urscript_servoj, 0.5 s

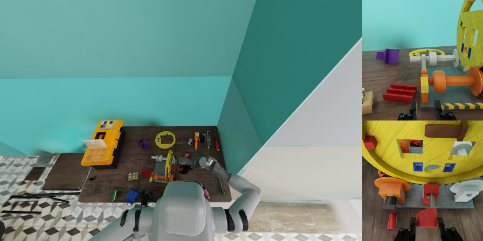R joints 41 45 -61 -111 28 40 39, 350 17 93, 8 71 -70, 99 -11 0, 31. L joints 54 56 33 -112 4 -48 57, 214 258 77, 99 -13 0, -13 -99 0, 27. Camera -48 -1 1192, 64 1 -77, 0 -100 -1
servoj([0.7193, 0.7808, -1.0652, -1.9381, 0.4935, 0.7033, 0.6728]) # right
rq_move(141) # right
servoj([0.9498, 0.9695, 0.5816, -1.9531, 0.0730, -0.8353, 1.0014]) # left
rq_move(157) # left

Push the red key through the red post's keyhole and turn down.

servoj([0.7247, 0.7569, -1.0722, -1.9273, 0.4894, 0.7154, 0.6676]) # right
rq_move(255) # right
rq_move(154) # left
